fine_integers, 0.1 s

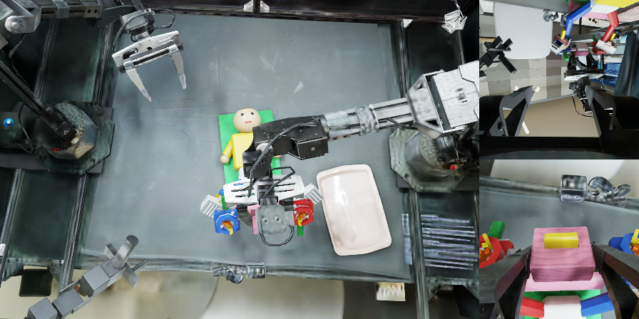R -209 -33 168, -52 -9 -85, -16 99 -1, 53. L 53 194 216, -89 -45 -8, 45 -89 -1, 70. Camera -292 25 909, 28 0 -96, 5 -100 1
-20885,-3321,16791,2101,-25726,678,5346,5328,19357,21558,20487,4964,-18924,7007

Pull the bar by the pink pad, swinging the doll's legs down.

-22151,-3513,15443,2198,-26687,548,1292,5330,19346,21569,20499,4954,-18930,7052
